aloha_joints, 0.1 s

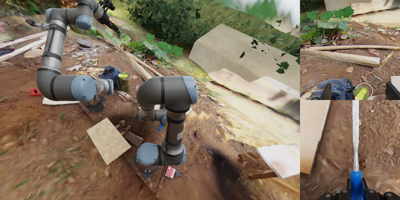R joints -43 -115 -145 -19 91 27, 301 -191 84, -12 -10 -99, 35 -93 6, 19. L joints -44 -54 -111 -85 69 41, 380 391 610, 48 -1 -87, 1 -100 2, 87. Camera -111 -463 1264, 36 37 -86, 72 -70 0
[-0.771, -0.939, -1.933, -1.480, 1.208, 0.717, 1.00, -0.745, -2.000, -2.531, -0.338, 1.591, 0.465, 0.22]

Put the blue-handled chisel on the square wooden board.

[-0.771, -0.939, -1.933, -1.480, 1.208, 0.717, 1.00, -0.745, -1.985, -2.532, -0.350, 1.591, 0.465, 0.00]
